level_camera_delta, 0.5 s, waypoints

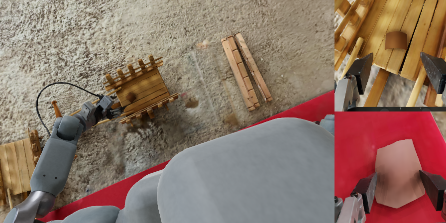R 459 1176 94, -55 83 -7, -13 0 99, 57. L -209 1101 255, 49 71 50, 74 -3 -67, 62. Camera 1191, 0 98 19, 100 0 0

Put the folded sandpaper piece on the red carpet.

R500478501500500500521 L519526518494503506499
